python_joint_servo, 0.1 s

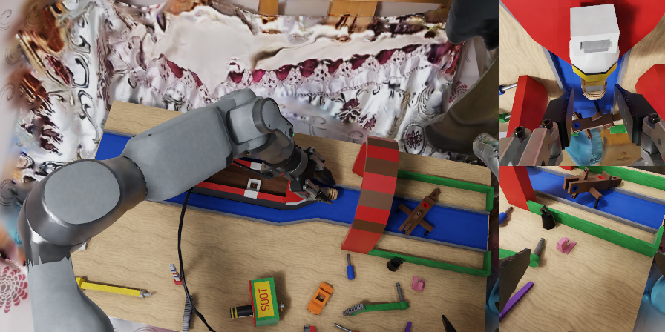R joints -114 79 73 134 19 -29 -42, 301 -326 233, 79 23 -57, 27 -96 -1, 100. L joints -31 -75 92 -64 116 -7 -48, 536 -92 191, -12 -61 -78, 98 -19 0, 36. Camera 106 59 1290, 40 1 -92, 3 -100 0
right.servo_j([-1.992, 1.370, 1.279, 2.342, 0.333, -0.512, -0.736])
right.gripper.move(0.100)
left.servo_j([-0.534, -1.312, 1.604, -1.110, 2.024, -0.117, -0.843])
left.gripper.move(0.036)

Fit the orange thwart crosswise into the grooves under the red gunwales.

left.servo_j([-0.565, -1.280, 1.603, -1.134, 2.023, -0.120, -0.863])
